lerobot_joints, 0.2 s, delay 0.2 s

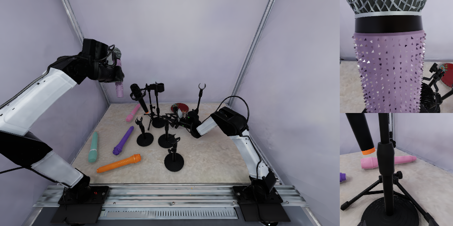R joints 35 139 75 62 -24 -2, 455 9 91, 51 86 -4, 86 -51 0, 57. L joints -28 88 110 -51 -23 -17, 403 261 425, 89 -3 -45, -1 -100 7, 38. Camera -167 3 662, 76 0 -65, 0 -100 0
{"right_j1.pos": 34.5, "right_j2.pos": 139.5, "right_j3.pos": 74.7, "right_j4.pos": 62.2, "right_j5.pos": -23.6, "right_j6.pos": -2.0, "right_grip.pos": 60, "left_j1.pos": -28.4, "left_j2.pos": 88.1, "left_j3.pos": 110.4, "left_j4.pos": -51.3, "left_j5.pos": -22.7, "left_j6.pos": -16.8, "left_grip.pos": 40}

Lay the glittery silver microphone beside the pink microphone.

{"right_j1.pos": 34.6, "right_j2.pos": 137.3, "right_j3.pos": 72.5, "right_j4.pos": 61.6, "right_j5.pos": -25.2, "right_j6.pos": -2.6, "right_grip.pos": 61, "left_j1.pos": -20.9, "left_j2.pos": 88.1, "left_j3.pos": 105.2, "left_j4.pos": -57.7, "left_j5.pos": -15.1, "left_j6.pos": -17.9, "left_grip.pos": 0}
